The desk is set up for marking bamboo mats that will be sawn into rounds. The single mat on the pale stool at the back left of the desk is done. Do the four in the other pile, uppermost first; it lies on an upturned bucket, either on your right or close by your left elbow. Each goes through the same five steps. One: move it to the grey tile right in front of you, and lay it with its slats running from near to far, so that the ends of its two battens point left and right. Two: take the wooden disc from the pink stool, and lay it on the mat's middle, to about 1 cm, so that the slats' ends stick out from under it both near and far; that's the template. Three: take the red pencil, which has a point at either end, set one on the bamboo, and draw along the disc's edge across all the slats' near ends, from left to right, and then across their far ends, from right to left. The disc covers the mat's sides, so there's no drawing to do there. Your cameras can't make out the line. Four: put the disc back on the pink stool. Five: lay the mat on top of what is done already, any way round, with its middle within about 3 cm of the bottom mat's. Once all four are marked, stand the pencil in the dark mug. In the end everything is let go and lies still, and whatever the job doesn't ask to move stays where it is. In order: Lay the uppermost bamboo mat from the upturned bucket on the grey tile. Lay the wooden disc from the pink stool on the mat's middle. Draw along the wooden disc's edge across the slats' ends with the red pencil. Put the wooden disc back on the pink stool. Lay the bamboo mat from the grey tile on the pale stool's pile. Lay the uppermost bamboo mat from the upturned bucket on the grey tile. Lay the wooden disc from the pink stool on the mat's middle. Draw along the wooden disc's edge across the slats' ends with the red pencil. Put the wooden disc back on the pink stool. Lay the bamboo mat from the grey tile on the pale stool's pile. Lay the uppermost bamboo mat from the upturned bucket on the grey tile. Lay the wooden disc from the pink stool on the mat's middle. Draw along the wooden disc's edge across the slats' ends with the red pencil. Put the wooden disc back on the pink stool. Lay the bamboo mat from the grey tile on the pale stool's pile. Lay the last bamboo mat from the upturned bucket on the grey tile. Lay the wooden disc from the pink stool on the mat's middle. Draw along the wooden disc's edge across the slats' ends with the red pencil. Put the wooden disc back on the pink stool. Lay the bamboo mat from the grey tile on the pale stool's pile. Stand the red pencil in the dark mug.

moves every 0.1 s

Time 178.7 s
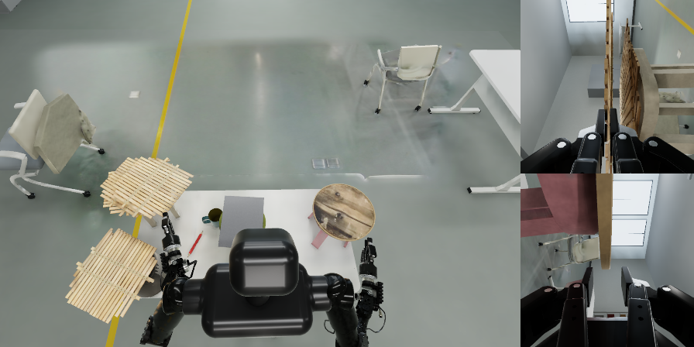C558 R629794346522500598500400500031e578760243 L387779372465497593503400498008e408768253

L468499518500489499494
L468500519499490498494
L476509515499492498494e512512521
L484516511499495499494e517512517
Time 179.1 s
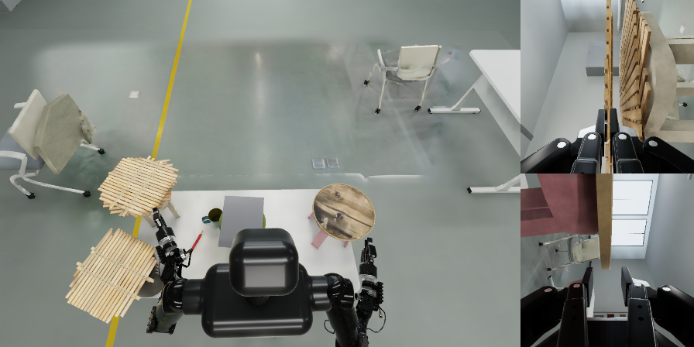C558 R629794346522500598500400500031e578760243 L374780378451498587502400499008e410771262

L495516505499498498494
L499511502
L501513501
L501511501500500499516
